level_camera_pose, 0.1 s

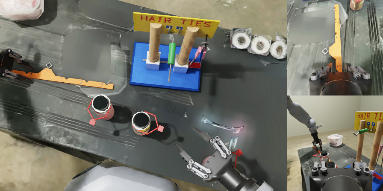R 104 865 90, -67 29 69, 72 1 69, 58. L -375 1111 325, 50 86 -8, -15 -1 -99, 35. Camera 1134, 0 98 22, 100 0 0
R526716272433529569572501569058 L406778331550586492485499401035

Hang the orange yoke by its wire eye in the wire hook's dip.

L407780331550586492485499401036
